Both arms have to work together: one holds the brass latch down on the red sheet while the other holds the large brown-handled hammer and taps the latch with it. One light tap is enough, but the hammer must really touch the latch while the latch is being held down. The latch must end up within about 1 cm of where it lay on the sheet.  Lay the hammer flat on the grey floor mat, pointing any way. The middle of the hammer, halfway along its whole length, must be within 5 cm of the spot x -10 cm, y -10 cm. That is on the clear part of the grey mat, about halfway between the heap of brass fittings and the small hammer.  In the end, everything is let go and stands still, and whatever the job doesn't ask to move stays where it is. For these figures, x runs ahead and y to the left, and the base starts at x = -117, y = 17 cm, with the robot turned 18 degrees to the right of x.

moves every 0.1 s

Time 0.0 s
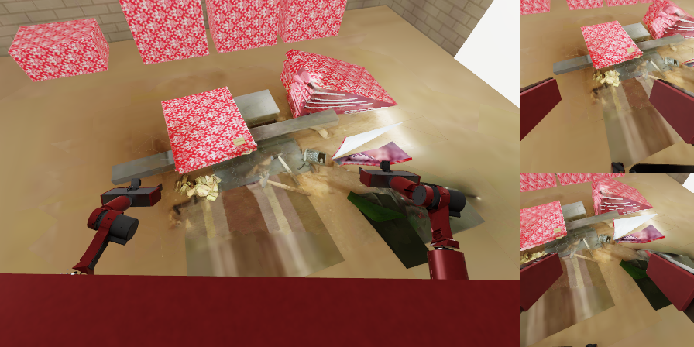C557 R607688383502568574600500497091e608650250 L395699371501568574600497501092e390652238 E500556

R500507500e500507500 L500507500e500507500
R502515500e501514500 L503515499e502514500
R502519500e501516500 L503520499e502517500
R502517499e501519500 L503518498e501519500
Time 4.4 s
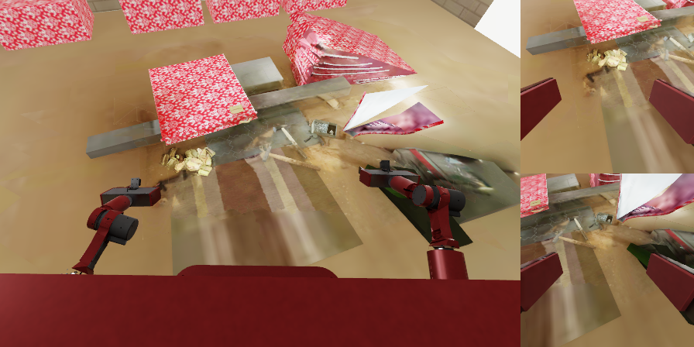C557 R607687383502567574600501497091e608649250 L395699371501567574600498501092e389651238 E500556

R500518500e500517500 L503519498e502518499
R500518500e500517500 L503519498e502518499
R501517500e500518500 L503519499e502518500
R501517500e500518500 L503519499e501518500
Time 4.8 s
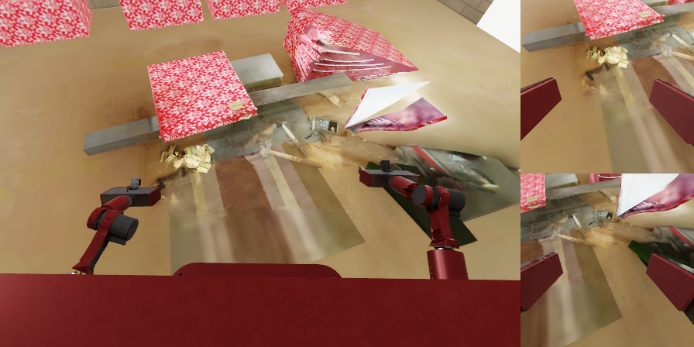C557 R607687383502567574600501497091e608649250 L395699371501567574600498501092e389651238 E500556

R500518500e500518500 L503519499e501518500
R500518500e500518500 L503519499e502518500
R501518500e501517500 L503519498e502518499
R501518500e501517500 L503519498e502518499
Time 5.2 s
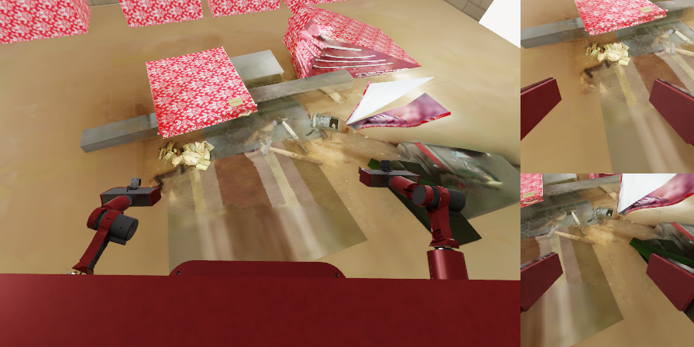C557 R607687383502567574600501497091e608649250 L395699371501567574600498501092e389651238 E500556

R500518500e500518500 L503519499e502518500
R500518500e500518500 L503519499e502518500
R500518500e500518500 L503519498e501518500
R501511500e500512500 L503513498e501512500
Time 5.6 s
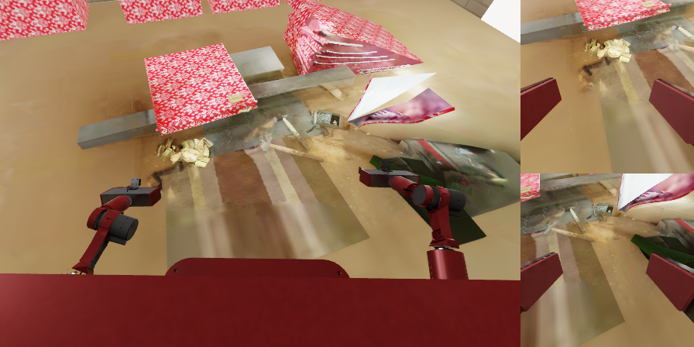C557 R607688383502567574600501497091e608649250 L395699371501567574600498501092e389651238 E500556

R501506500e500506500 L503507499e502506500
R500503500e500503500 L503504499e502504500
R500502500e500504500 L503504499e502505500
R501503500e501505501 L503504499e502506500
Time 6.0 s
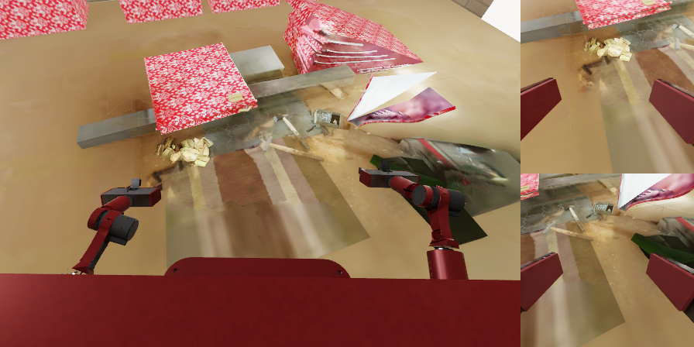C557 R607688383502567574600501497091e608649250 L395699371501567574600498501092e389651238 E500556

R501504500e501504500 L503505498e501505500
R500503500e500504500 L503504498e501504499
R500503500e500505501 L503505499e502505500
R500503500e500506501 L503504499e502506500
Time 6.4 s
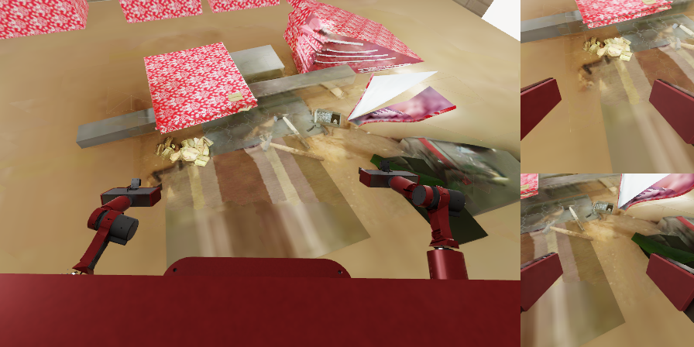C557 R607688383502567574600501497091e608649250 L395699371501567574600498501092e389651238 E500556

R501504500e500504500 L503505498e502505500
R501503500e501503500 L503504498e501504500
R500503500e501504500 L503504499e501505500
R500503500e500505501 L502504499e502506500
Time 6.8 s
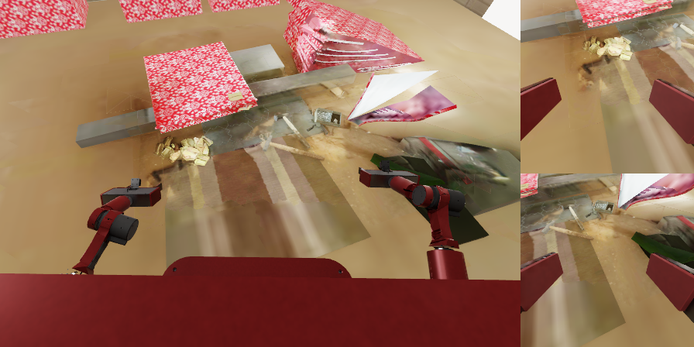C557 R607688383502567574600500497091e608649250 L395699371501567574600498501092e389651238 E500556

R501504500e500504500 L503505499e502505500
R500503500e500504500 L503504499e501504500
R500502500e500503500 L503503499e501504500
Re501503500 L503502498e502504500
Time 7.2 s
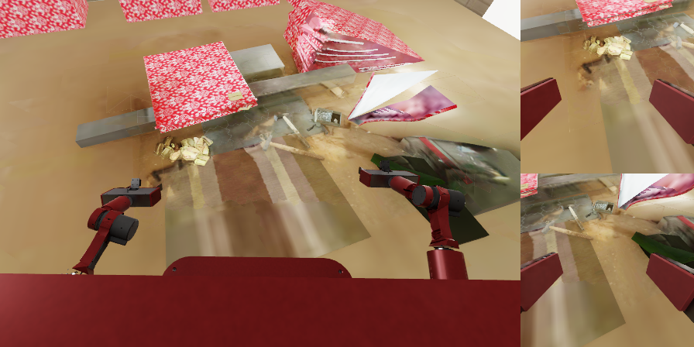C557 R607688383502567574600500497091e608649250 L395699371501568574600498501092e389651238 E500556

Re501503501 L503502498e502504499
Re500503501 L503502499e502504500
Re500503501 L503502499e501504500
L502502499
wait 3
R494503496500496500466 L508498502500503500460
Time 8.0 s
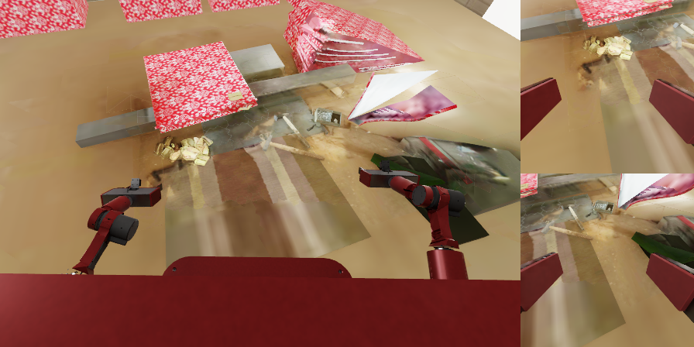C557 R607688383501567574600501498079e609649250 L396699371502568574600497500079e389651238 E500556

R487505492499493500466 L515495504500506500460
R474509484499485499490 L530489509500512501460
R461512477499478499500 L543483513500517501460
R454516471498475499500 L551479516500521500465
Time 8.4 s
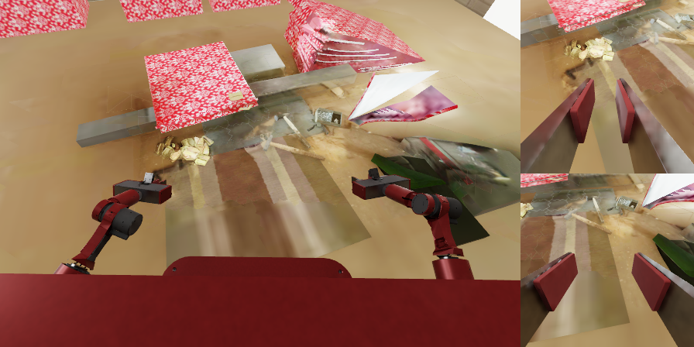C557 R593692375483569571597499524059e616649246 L412694374516568571598497480011e383650246 E500556

R450517468497472499500 L555477517500523501479
R449518467497471499500 L556475519501523501500
R449518467498471499500 L558475519501524501500
R448516469498471499500 L558474519500523501500
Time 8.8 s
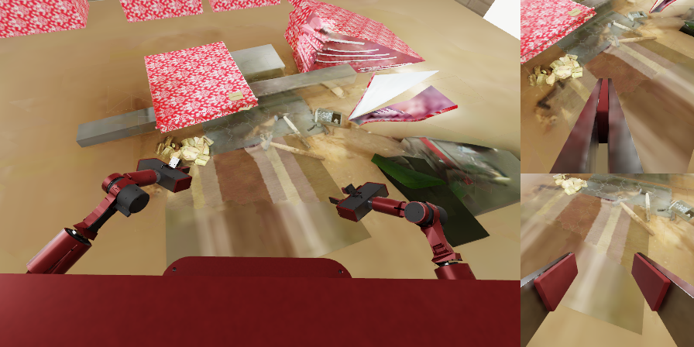C557 R570700361456572554576498565059e623648245 L438684382540568561584499446000e374644266 E500556

R449516469497472499500 L558475519500523501500
R458513474498477499500 L556476519501523501500
R466510479499481499500 L555475518501522500500
R476507485498487500500 L547477515500519500500
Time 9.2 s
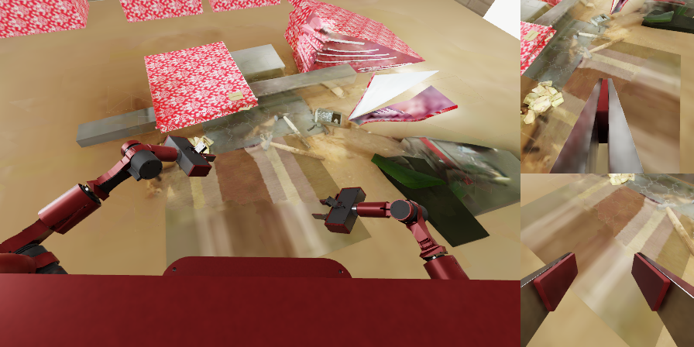C557 R553705350443574535551499586058e622647250 L461675388557569544562500421000e374632290 E500556

R485505491499492500500 L538482513500516501500
R493503496500496500500 L527487510500510500500
R498501499 L518491506500506500500
L509495503501503500500
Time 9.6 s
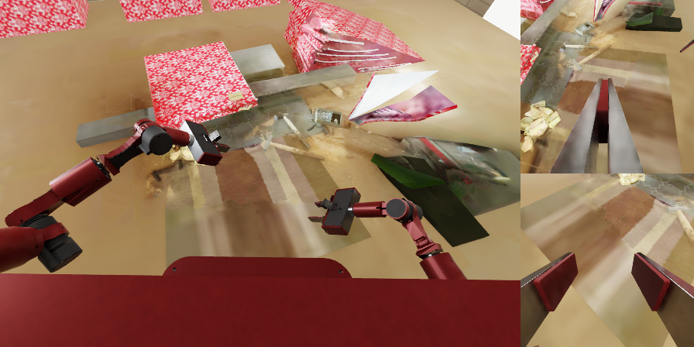C557 R550706349441574532546499589058e621647252 L471669392562569537550501413000e379624302 E500556

L502499501
hold
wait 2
B505499501
B510499502
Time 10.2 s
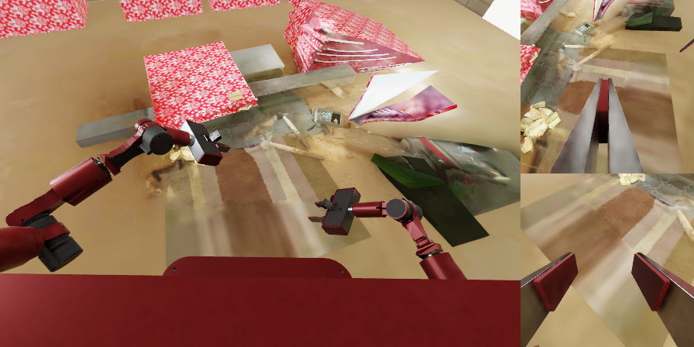C557 R550706349441574531546500589058e621647252 L472669392562569536550501413000e379624302 E500556

B515498503
B518497502
B519497503
B519497503
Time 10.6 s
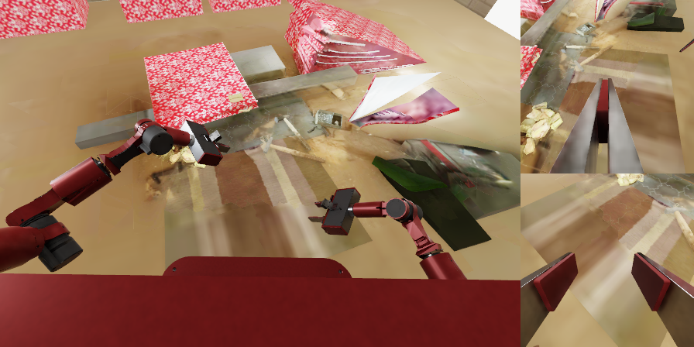C557 R550706349441574531546500589058e621647252 L472669392562569536550501413000e379624302 E500556

B519497503
B519496503
B519496503
B519496503
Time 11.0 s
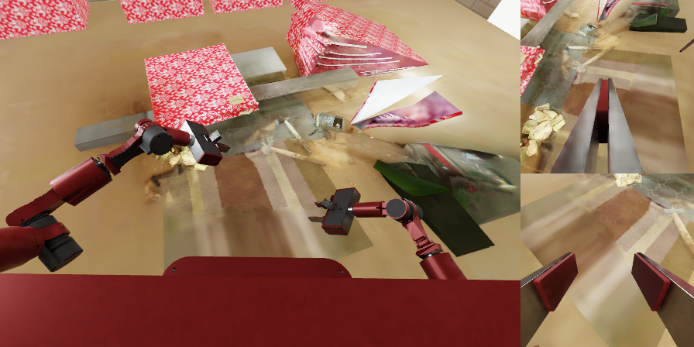C557 R550706349441574531546500589058e621647252 L472669392562569536550501413000e379624302 E500556

B519496503
B519497503
B518497502
B518497502
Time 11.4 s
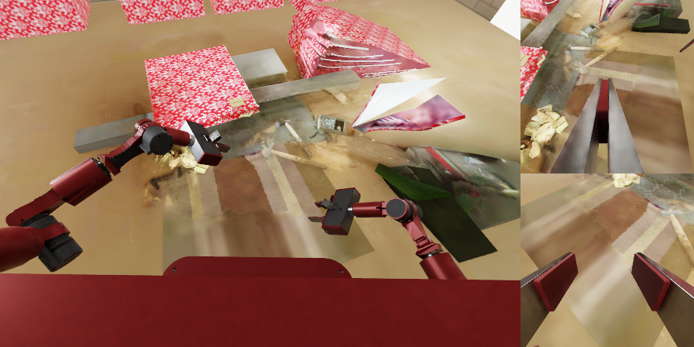C557 R550706349441574531546500589058e621647252 L471669392562569536550501413000e379624302 E500556

B518496503
B519496503
B519496503
B519497503
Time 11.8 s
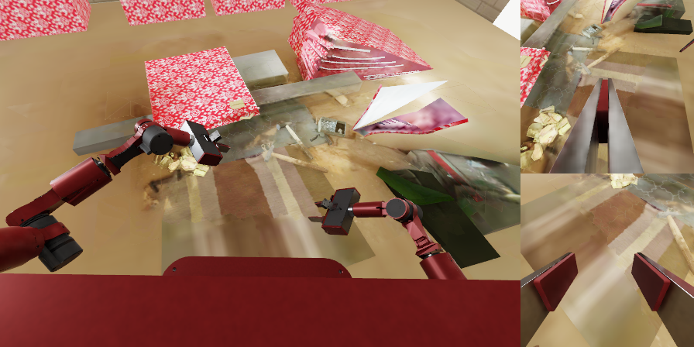C557 R550706349441574531546500589058e621647252 L471669392562569536550501413000e379624302 E500556

B519497503
B519497503
B519496503
B519496503
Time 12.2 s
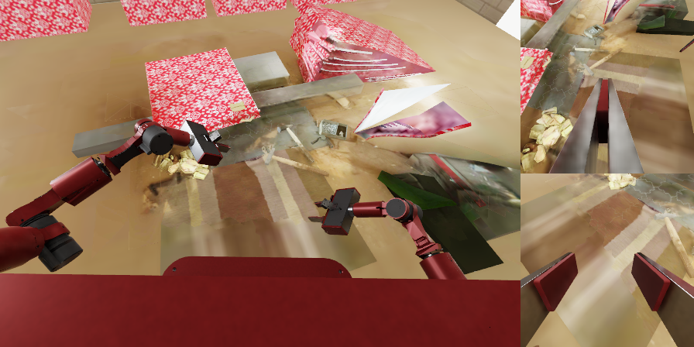C557 R550706349441574531546500589058e621647252 L471669392562569536550501413000e379624302 E500556

B519496503
B519497502
B519497502
B519497503
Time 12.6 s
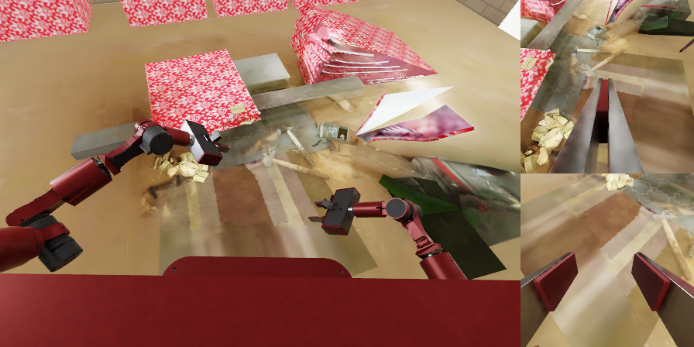C557 R550706349441574531546500589058e621647252 L471669392562569536550501413000e379624302 E500556

B518496503
B518496503
B518496503
B519497503
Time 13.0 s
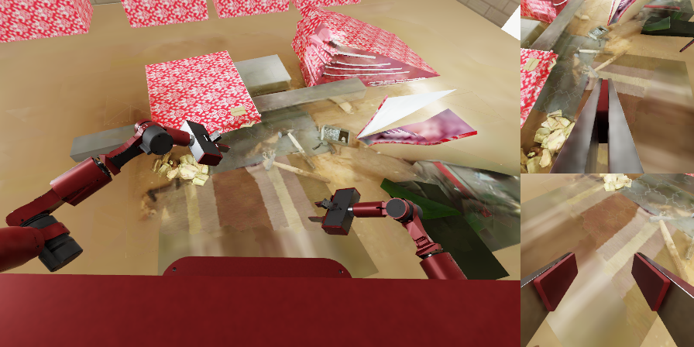C557 R550706349441574531546500589058e621647252 L471669392562569536550501413000e379624302 E500556

B519497503
B519497503
B519496503
B519496503
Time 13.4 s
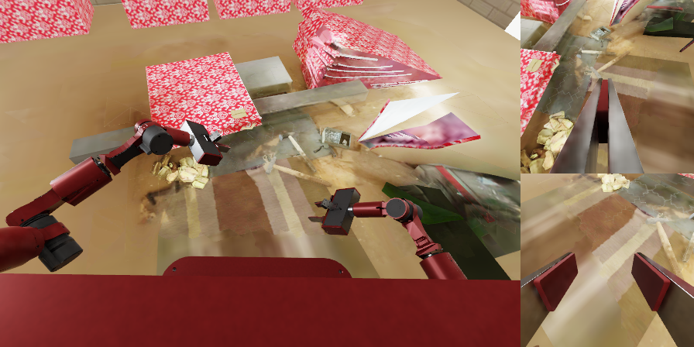C557 R550706349441574531546500589058e621647252 L471669392562569536550501413000e379624302 E500556

B519496502
B519496502
B519497503
B519497503
